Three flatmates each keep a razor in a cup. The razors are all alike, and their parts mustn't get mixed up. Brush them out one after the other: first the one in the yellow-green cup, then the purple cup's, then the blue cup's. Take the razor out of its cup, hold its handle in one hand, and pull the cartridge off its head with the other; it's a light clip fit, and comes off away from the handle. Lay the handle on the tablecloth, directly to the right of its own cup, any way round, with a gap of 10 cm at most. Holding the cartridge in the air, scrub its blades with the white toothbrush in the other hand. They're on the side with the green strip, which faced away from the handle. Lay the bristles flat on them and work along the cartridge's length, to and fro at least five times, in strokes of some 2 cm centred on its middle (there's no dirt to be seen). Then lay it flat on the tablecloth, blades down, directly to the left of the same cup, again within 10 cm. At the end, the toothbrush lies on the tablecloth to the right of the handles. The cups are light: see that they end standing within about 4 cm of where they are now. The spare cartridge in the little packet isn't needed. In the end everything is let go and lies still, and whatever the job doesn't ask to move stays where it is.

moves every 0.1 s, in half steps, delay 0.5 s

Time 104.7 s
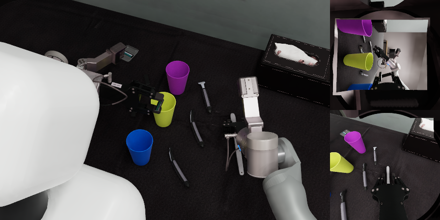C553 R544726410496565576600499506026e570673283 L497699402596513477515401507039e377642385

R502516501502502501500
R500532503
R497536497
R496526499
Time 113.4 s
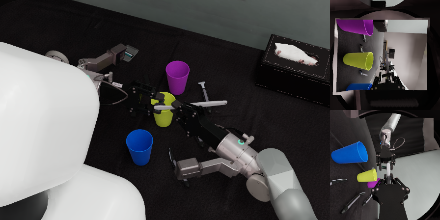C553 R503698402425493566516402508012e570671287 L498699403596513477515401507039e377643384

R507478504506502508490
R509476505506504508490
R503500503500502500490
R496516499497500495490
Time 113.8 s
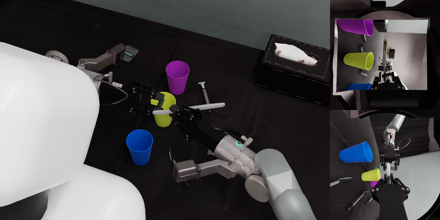C553 R502701401425498566512401511012e570671287 L497699403596513477515401507039e377643384

R493524499494500492490
R491526498494500492490
R498504499498500499490
R504488501503502505490
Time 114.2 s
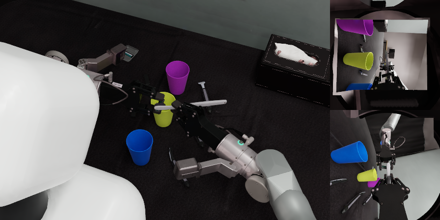C553 R503698402426493567516402508012e570671286 L497699403596513477515401507039e377643384

R507478504506504508490
R509478505506504508490
R503496503502502501490
R496516499495500493490
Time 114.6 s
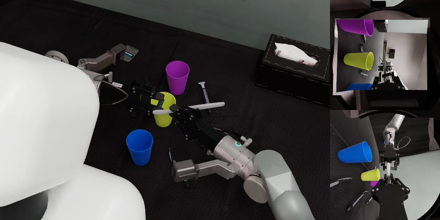C553 R502701402426498567512401511012e570671286 L497699403596513477515401507039e377643384

R491526498492500491490
R491524498494500492490
R496514499
R502496501502500501490
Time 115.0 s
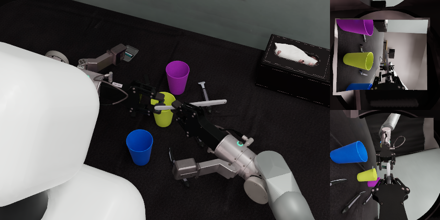C553 R503698402427493568517402508012e570672286 L497699403596513477515401507039e377643384

R506484502505502507490
R509478505506502508490
R510480506505504507490
R506488505
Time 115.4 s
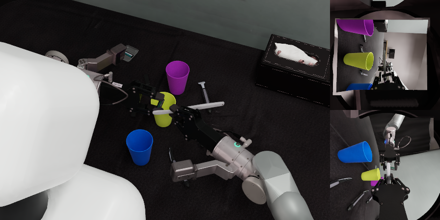C553 R502702402427499569512401512012e570671285 L497699403596513477515401507039e377643384

R503494503
R502496501
hold
hold
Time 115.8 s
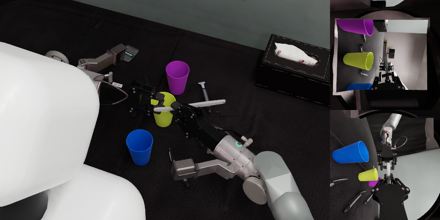C553 R503699402428494569516402508012e570671285 L497699402596513477515401507039e377643384

hold
R504498495
R506498487
R507502480493500502490
